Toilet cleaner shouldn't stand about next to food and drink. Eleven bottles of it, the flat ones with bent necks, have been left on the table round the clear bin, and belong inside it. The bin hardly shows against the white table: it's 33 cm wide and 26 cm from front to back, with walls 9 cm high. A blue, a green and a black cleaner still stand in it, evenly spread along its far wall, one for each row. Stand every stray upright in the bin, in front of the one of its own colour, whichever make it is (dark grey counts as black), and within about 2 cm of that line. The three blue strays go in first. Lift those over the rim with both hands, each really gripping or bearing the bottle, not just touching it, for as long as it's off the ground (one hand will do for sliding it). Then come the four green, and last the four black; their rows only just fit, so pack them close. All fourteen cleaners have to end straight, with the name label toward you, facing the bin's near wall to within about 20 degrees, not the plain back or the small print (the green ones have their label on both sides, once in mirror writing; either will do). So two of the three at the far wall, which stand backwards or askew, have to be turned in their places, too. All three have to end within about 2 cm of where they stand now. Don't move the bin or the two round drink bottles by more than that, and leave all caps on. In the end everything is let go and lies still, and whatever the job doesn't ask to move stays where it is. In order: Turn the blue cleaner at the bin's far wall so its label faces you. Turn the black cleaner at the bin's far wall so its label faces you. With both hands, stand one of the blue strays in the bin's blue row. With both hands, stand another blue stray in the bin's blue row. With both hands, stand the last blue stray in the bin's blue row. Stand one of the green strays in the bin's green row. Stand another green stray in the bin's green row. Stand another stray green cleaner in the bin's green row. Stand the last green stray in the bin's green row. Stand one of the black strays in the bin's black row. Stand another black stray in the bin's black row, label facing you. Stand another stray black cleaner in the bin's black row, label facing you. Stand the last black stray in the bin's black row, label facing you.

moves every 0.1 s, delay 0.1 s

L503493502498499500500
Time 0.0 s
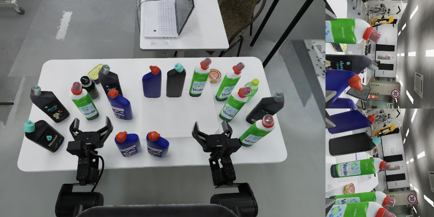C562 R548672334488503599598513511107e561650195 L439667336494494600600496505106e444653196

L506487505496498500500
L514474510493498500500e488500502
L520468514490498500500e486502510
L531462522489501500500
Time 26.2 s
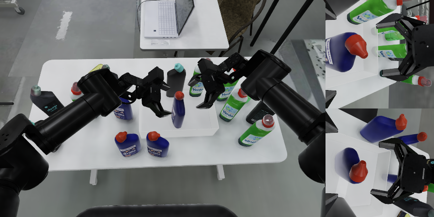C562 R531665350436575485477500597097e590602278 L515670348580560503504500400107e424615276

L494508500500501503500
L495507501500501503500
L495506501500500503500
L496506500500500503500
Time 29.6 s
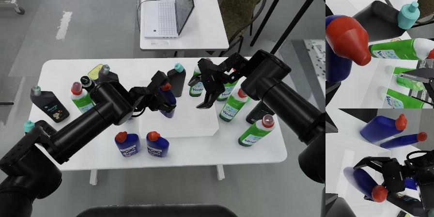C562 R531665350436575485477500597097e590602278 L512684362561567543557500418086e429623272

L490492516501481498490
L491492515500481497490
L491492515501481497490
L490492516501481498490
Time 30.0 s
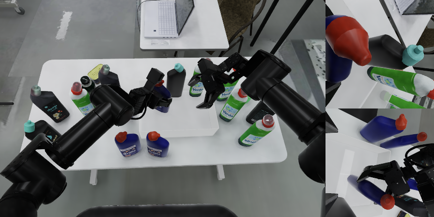C562 R531665350436575485477500597097e590602278 L505684368545567559579501438086e431627269

L490493515500481498490e509503499
L489493516501481497490e510501500
L489493516502483498490
L495493511501489498490
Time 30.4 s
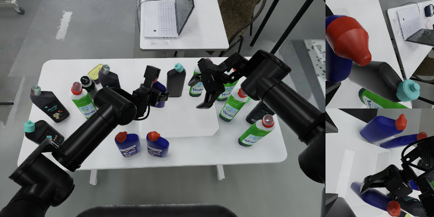C562 R531665350436575485477500597097e590602278 L499683373527567569593501462086e435629268

L497494508500491498490
L495493510501490498490
L496494510501491498490
L497494508501493498490e502495505
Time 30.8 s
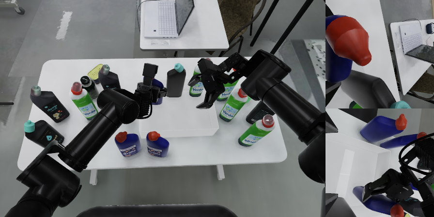C562 R531665350436575485477500597097e590602278 L495683376517567573597501476086e438630268

L499494506501495499490e498493506
L496492508502495500490
L495492510502494499490
L497493509501493499490
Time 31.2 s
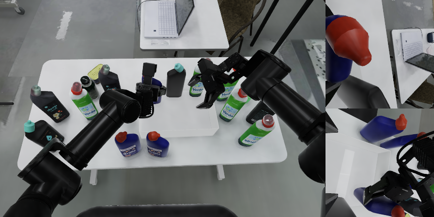C562 R531665350436575485477500597097e590602278 L493684378511567574599501484086e439629269

L500493506501496499490
L503491505
L502491505
L502491505
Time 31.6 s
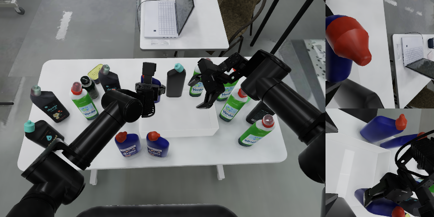C562 R531665350436575485477500597097e590602278 L492684378507567574599501489086e441629269

L502491504
L502492504
L502494503
L501496502
L501498501
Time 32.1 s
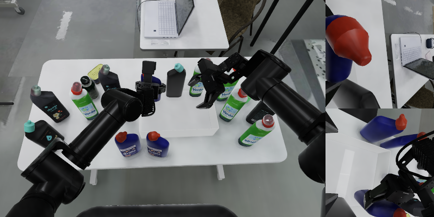C562 R531665350436575485477500597097e590602278 L493682379508566575599501489086e441628270

hold
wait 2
L500502506
L500504511500501500490
L499505512
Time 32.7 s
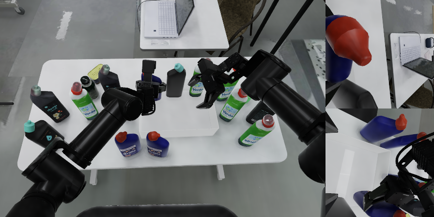C562 R531665350436575485477500597097e590602278 L493682381509566575599500488086e442628270

L499505509
L499505506500501500490
L499507504e500492506
L498508504e501491507
